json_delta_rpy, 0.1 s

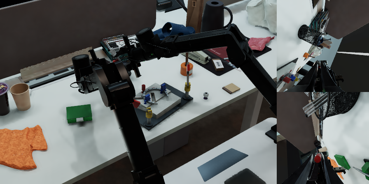R 568 71 150, 75 47 -47, -51 -4 -86, 29. L 578 103 142, 52 -84 -18, 45 9 89, 8. Camera -506 682 918, 67 -44 -60, -56 -83 0

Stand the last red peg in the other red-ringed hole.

{"right": {"position": {"x": 0.2, "y": -0.2, "z": -1.5}, "grip": 0.34}, "left": {"grip": 0.00}}
